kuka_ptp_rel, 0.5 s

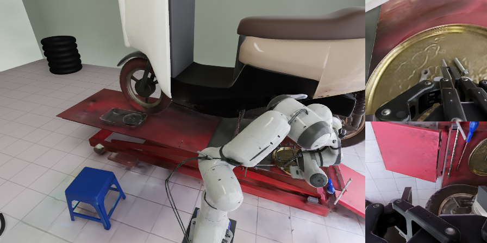R joints -3 -63 -7 -160 -3 125 -7, 348 -382 397, 49 1 -87, 0 100 2, 89. L joints -57 40 15 -112 116 142 47, 572 -63 33, 88 0 -47, -19 -91 -36, 8. Camera -527 258 900, 78 31 -54, 37 -93 0

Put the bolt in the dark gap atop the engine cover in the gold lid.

L: PTP_REL {A1 0.19, A2 0.12, A3 -0.09, A4 0.16, A5 0.10, A6 0.08, A7 0.03}
L: GRIP(0.0)
